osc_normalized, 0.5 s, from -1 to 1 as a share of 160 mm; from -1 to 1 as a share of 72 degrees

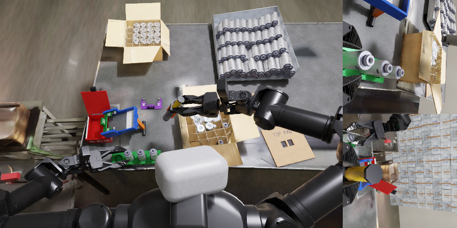R 432 26 310, 13 94 -31, 99 -14 0, 22. L 305 247 82, 31 -87 -39, -94 -34 0, 43. Camera -38 29 1153, 46 2 -89, 1 -100 -1

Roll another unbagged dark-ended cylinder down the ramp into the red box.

[0.000, 0.000, 0.003, 0.000, -0.001, 0.004, 1.00, 0.091, -0.101, 0.488, 0.108, 0.025, -0.162, -0.21]
